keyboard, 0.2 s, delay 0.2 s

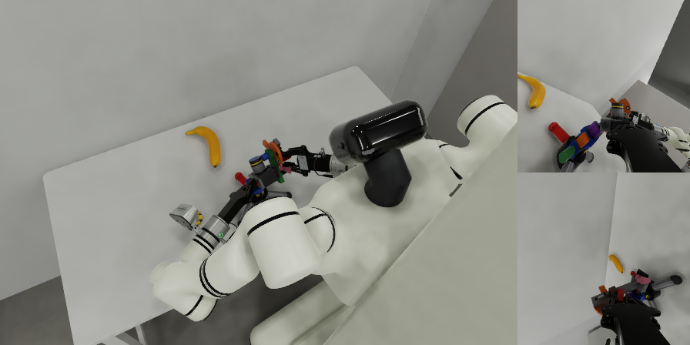R 79 839 604, -85 37 37, 23 90 -37, 27. L -16 836 525, 58 -9 81, 51 -73 -45, 0. Camera 1035, 0 83 56, 100 0 0

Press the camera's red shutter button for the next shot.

R> d7 r3 s2 L> a6 s4
